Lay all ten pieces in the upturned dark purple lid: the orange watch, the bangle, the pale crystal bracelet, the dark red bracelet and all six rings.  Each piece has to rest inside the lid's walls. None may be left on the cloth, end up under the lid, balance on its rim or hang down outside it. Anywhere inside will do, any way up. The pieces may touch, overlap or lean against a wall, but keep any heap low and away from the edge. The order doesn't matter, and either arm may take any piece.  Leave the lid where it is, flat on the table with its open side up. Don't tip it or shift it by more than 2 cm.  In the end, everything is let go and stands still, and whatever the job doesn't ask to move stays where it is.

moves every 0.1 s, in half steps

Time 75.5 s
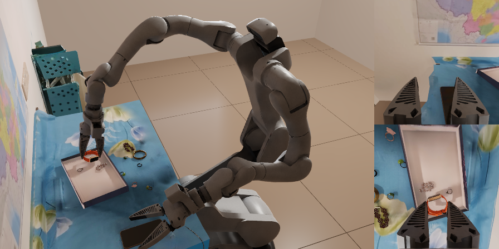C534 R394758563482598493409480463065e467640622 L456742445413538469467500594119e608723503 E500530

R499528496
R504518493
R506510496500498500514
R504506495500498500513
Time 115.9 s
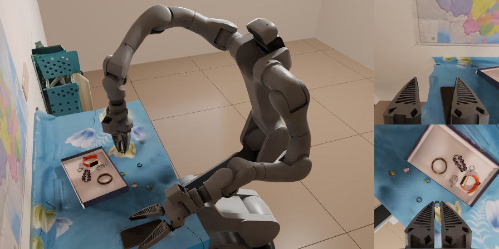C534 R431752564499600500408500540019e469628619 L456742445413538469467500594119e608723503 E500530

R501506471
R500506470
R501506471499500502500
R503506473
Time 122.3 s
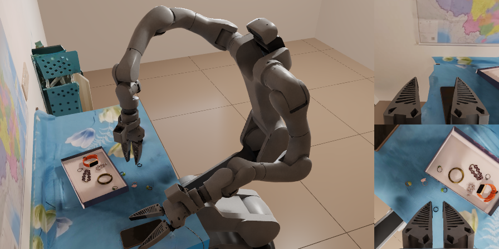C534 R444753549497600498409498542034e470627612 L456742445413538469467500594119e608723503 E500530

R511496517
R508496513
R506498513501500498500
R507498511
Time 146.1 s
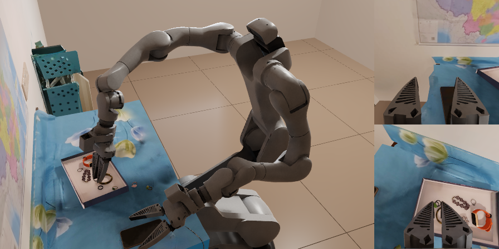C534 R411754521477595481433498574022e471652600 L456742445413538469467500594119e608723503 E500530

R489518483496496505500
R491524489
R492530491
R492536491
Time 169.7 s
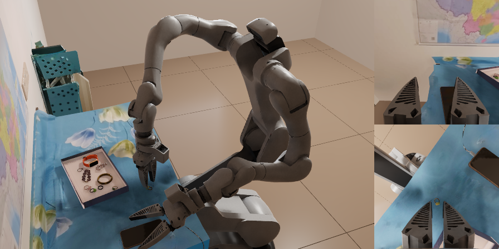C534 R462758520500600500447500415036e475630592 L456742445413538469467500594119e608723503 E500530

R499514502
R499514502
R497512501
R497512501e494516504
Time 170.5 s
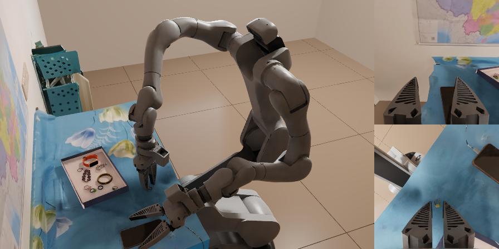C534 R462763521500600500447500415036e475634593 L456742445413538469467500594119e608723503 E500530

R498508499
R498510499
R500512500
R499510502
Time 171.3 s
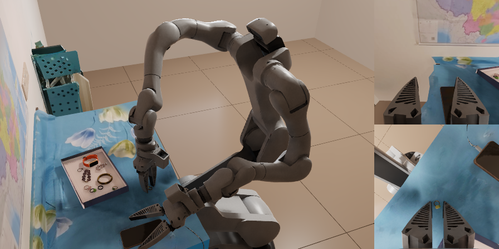C534 R462765521500600500447500415036e475636592 L456742445413538469467500594119e608723503 E500530

hold
hold
hold
hold
R500502500
R500504500
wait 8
R502504501500500500495
R502504501500498500495
R500504500500498500495
R500500500498500499493
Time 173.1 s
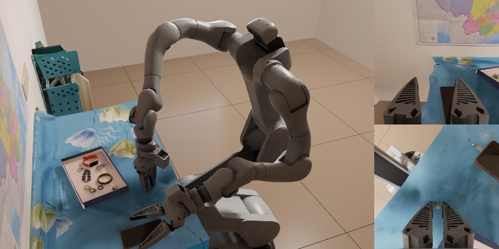C534 R462765521500600500448500415033e475636592 L456742445413538469467500594119e608723503 E500530

R500500500498500499495
B500500500
R500500500
R502490501
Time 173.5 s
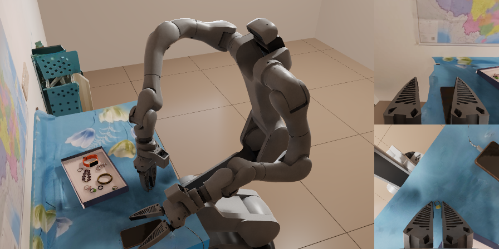C534 R462765521500600500448500415027e474636593 L456742445413538469467500594119e608723503 E500530

R502488501
R498490499
R499494497
R499494497
R499494497
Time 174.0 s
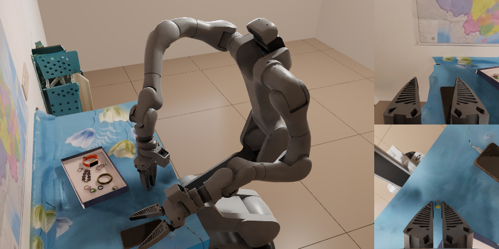C534 R462764521500600500448500415027e474635593 L456742445413538469467500594119e608723503 E500530

hold
hold
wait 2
R499504497
R499508497502502501500
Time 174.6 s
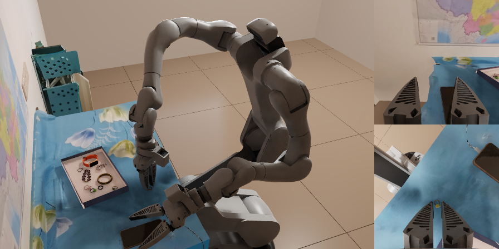C534 R462764521499600500447499415027e474634593 L456742445413538469467500594119e608723503 E500530

R503508499
R506508500
R504506499
R504506501
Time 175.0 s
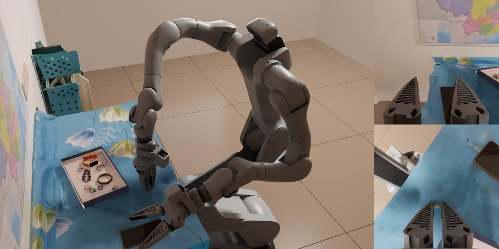C534 R462764521499600500447500415027e475635592 L456742445413538469467500594119e608723503 E500530

R502504501
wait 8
R500502500500498500495
R500502500500498500495
R499502502500500500493
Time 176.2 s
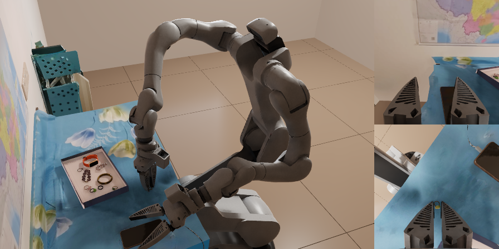C534 R462765520500600500448500415023e475636592 L456742445413538469467500594119e608723503 E500530

R499500502500500500493
R499500502500500500493
R499500502500500500493
R498500499500500500495
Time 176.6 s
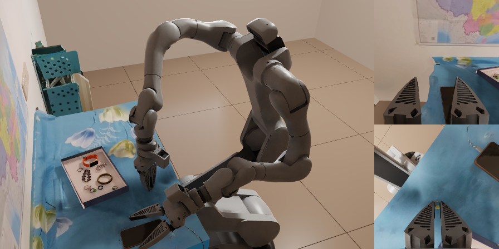C534 R462765521500600500447500415019e475635592 L456742445413538469467500594119e608723503 E500530

R498500499500500500495
R498480499500500500506
R500460500
R485434493
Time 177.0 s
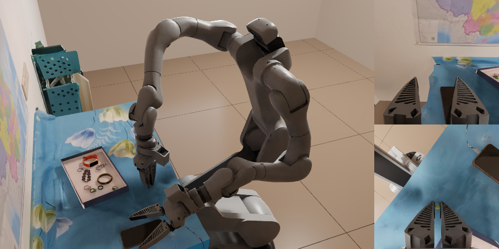C534 R462760521500600501448501415019e475633593 L456742445413538469467500594119e608723503 E500530

R472420490
R476446490
R488478492
R499494496
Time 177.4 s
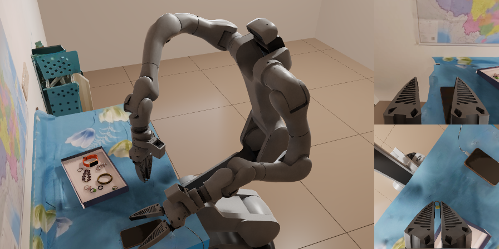C534 R459752521500600501447500415019e475629594 L456742445413538469467500594119e608723503 E500530

R499494496
R499494496
R499496496
R499496496
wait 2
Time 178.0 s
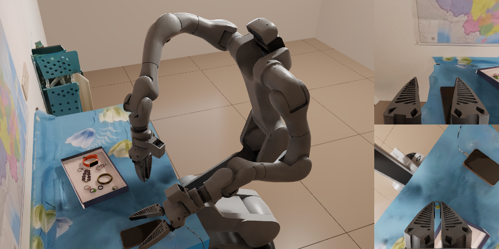C534 R459752520500600500448500415019e475628594 L456742445413538469467500594119e608723503 E500530

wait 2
R488500498497504501500
R477500494495508503500
R468502495495510503500
R469504498497510503500
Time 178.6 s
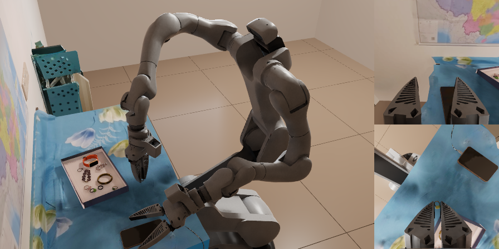C534 R455751519498600498445497417019e475629595 L456742445413538469467500594119e608723503 E500530

R471506499497510503500
R470508500497510503500
R476508502497506501500
R478508503497506501500
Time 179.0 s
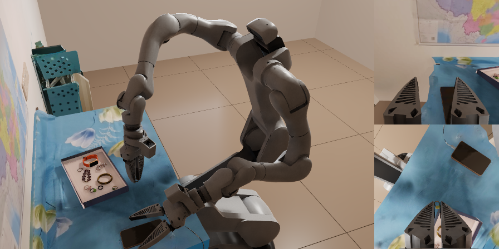C534 R449751518496600495440493420019e474630596 L456742445413538469467500594119e608723503 E500530

R473506499497508503500
R468506500496510505500
R468508500497510503500
R470508500497510503500
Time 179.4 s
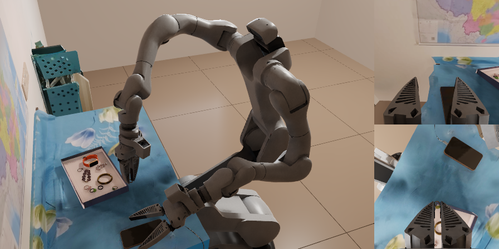C534 R443751516493599492436489424019e473631597 L456742445413538469467500594119e608723503 E500530

R470508500495510503500
R470508502495510503500e492520512
R473508504497510503500
R472508501497510503500
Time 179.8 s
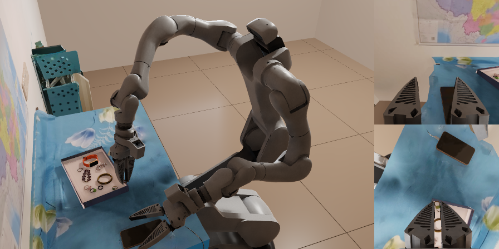C534 R438751516490599489432485429019e472633599 L456742445413538469467500594119e608723503 E500530

R471508499497510503500
R470508496495510503500
R472508497495510503500
R471508499495510503500
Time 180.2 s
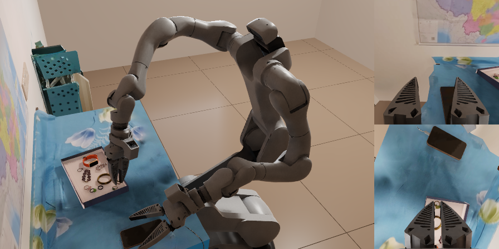C534 R432751515487598486428481434019e472635599 L456742445413538469467500594119e608723503 E500530

R473508497495510503500
R473508497497510503500
R473512499496512505500
R473514497494512504500
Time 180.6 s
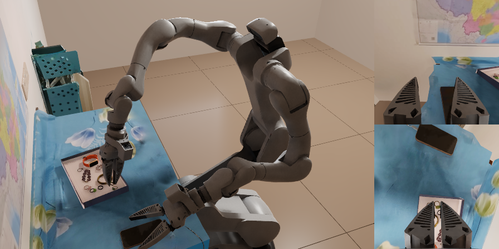C534 R426752514483597483424476440019e472637599 L456742445413538469467500594119e608723503 E500530

R475516498495512503500
R473516499494512504500
R473516499494512504500
R487514502497508501500e496522507
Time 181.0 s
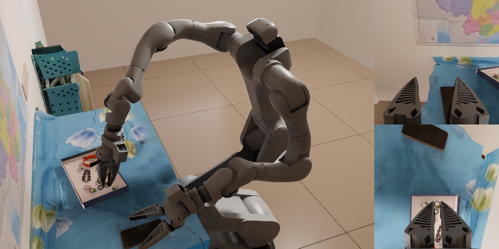C534 R421753513479596481421472446019e471640600 L456742445413538469467500594119e608723503 E500530

R490520503e497528501
R487532506
R486536504
R489536501
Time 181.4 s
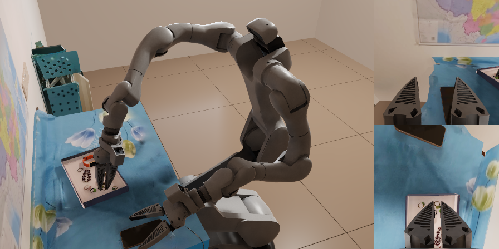C534 R417757512479596480420471448019e471645599 L456742445413538469467500594119e608723503 E500530

R489536502
R491530501
R497524501
R503520503
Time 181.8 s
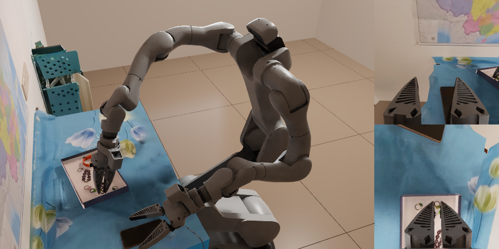C534 R416761512479596480419472448019e472649598 L456742445413538469467500594119e608723503 E500530

R503514505500500500514
R501510504500500500513
R503508505502500501509
R503508503
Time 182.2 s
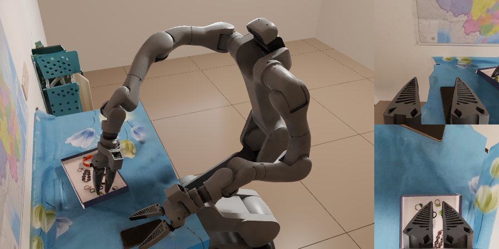C534 R416761512479596480420471448029e472649598 L456742445413538469467500594119e608723503 E500530

R501508504
R501506504
R501474504
R499442502
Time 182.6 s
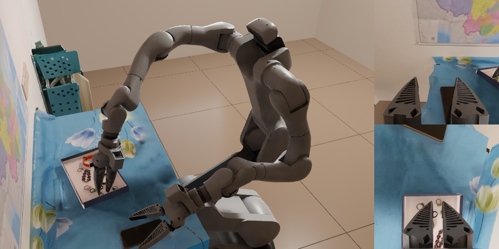C534 R416761512479596481420472447029e472649598 L456742445413538469467500594119e608723503 E500530

R503412505
R509400510
R520400522
R528404531e495432553
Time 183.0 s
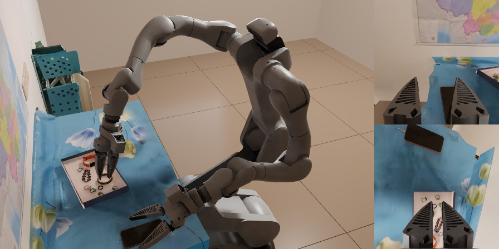C534 R421742515479596481420472447029e471634604 L456742445413538469467500594119e608723503 E500530

R526416530e497446552
R521432532
R511458518
R503480505
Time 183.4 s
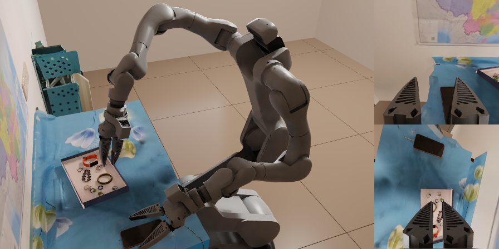C534 R424732520478596481420472448029e471627610 L456742445413538469467500594119e608723503 E500530

R500494500
R501496498
R501496498
R501496498
hold
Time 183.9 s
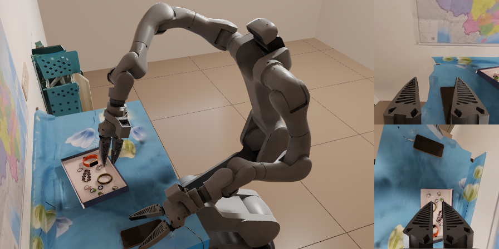C534 R424731520478596481420472448029e471626611 L456742445413538469467500594119e608723503 E500530

hold
hold
hold
hold
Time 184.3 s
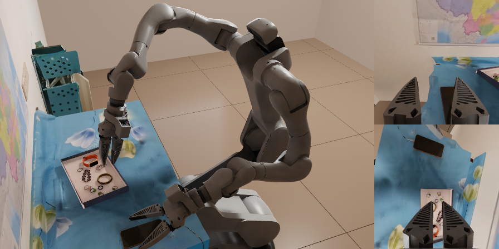C534 R424731520478596481420471448029e471626610 L456742445413538469467500594119e608723503 E500530

hold
hold
hold
hold
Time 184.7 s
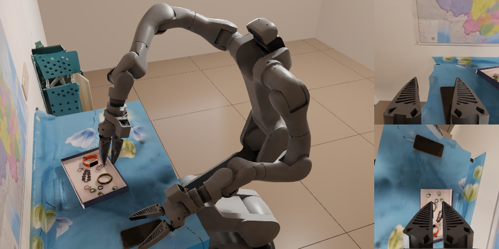C534 R424731520478596481420471448029e471626610 L456742445413538469467500594119e608723503 E500530

hold
hold
hold
hold
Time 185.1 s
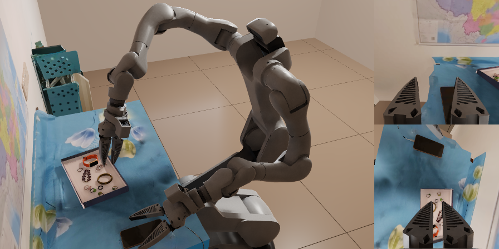C534 R424731520478596481420471448029e471626610 L456742445413538469467500594119e608723503 E500530

done
